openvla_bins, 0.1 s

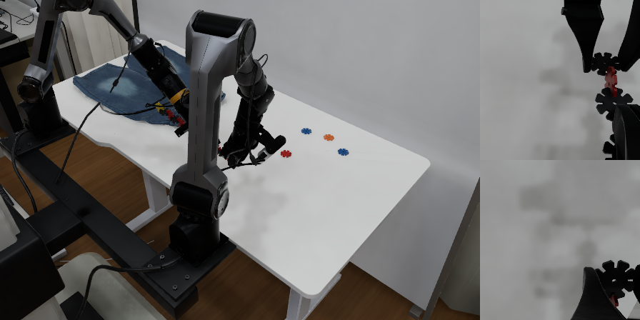R -7 -1 1060, -20 66 72, -61 49 -62, 31. L -67 -48 1080, 59 80 9, -60 51 -61, 2. Camera 794, 0 -76 -66

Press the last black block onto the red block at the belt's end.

127 127 128 128 128 128 0 128 128 128 128 128 128 0
